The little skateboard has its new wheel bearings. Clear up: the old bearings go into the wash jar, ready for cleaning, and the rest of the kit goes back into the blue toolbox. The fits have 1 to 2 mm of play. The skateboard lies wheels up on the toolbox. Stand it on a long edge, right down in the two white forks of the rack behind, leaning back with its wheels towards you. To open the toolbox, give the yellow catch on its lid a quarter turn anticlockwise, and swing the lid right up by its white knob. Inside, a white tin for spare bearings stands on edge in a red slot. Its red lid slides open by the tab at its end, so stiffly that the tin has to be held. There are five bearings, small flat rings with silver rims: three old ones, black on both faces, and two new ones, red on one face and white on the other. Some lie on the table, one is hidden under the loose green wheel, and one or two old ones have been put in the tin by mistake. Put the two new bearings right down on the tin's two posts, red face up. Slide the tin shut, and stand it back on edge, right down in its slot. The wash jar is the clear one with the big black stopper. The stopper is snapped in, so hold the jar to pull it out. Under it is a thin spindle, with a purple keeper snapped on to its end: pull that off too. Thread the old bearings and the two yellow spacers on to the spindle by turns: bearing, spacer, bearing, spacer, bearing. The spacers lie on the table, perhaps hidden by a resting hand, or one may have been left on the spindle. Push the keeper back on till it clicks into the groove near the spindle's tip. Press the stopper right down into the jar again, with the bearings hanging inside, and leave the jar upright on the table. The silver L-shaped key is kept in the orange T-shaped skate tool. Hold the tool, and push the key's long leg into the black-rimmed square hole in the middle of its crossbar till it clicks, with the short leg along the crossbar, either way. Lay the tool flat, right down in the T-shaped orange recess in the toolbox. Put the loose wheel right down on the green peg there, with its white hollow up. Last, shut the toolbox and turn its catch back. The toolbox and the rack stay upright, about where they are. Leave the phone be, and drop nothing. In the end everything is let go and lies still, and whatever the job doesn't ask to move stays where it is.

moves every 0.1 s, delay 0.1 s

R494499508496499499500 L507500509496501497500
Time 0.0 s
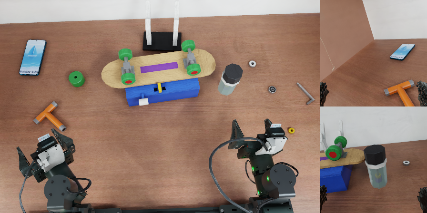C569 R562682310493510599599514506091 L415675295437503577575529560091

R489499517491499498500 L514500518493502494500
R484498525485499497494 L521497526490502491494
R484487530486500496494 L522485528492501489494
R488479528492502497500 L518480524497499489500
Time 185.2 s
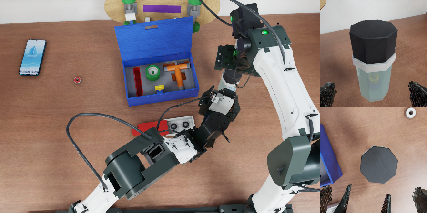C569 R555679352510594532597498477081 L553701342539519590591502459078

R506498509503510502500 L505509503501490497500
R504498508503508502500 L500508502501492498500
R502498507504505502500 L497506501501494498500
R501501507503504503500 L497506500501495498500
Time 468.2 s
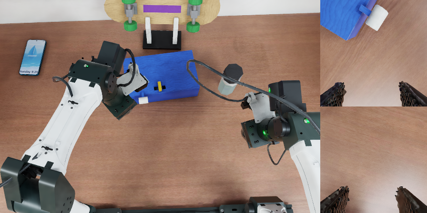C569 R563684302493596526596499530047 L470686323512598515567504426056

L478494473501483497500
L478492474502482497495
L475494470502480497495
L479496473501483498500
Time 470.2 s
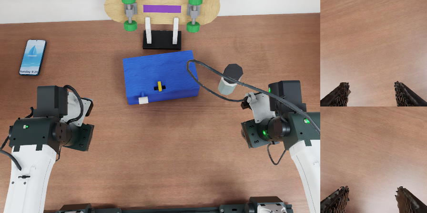C569 R563684302493596526596499530047 L444683300504597525597502476047

L501503490
L501503490
L501503490
L501502493
L501501496
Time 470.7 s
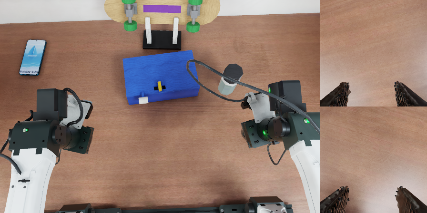C569 R563684302493596526596499530047 L444683298504597525597501477047

L500501498
hold
hold
hold
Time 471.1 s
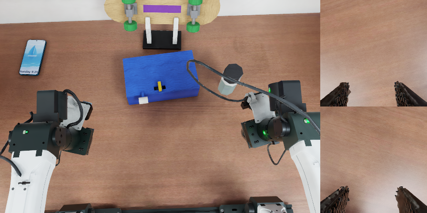C569 R563684302493596526596499530047 L444683298504597524597501477047

hold
hold
hold
hold
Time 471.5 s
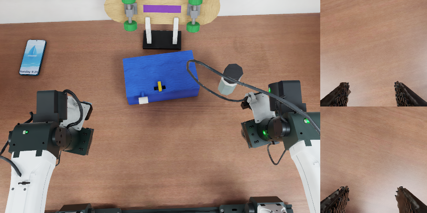C569 R563684302493596526596499530047 L444683298504597524597501477047

hold
hold
hold
hold
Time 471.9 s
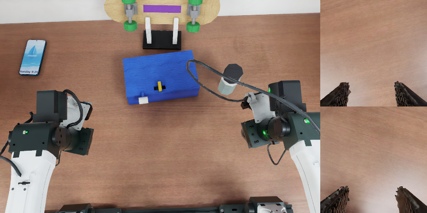C569 R563684302493596526596499530047 L444683298504597524597501477047

hold
hold
hold
hold
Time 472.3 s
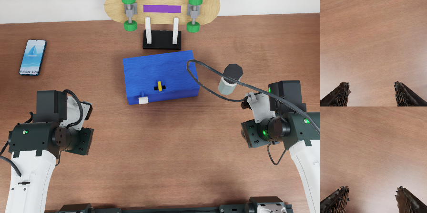C569 R563684302493596526596499530047 L444683298504597524597501477047

done
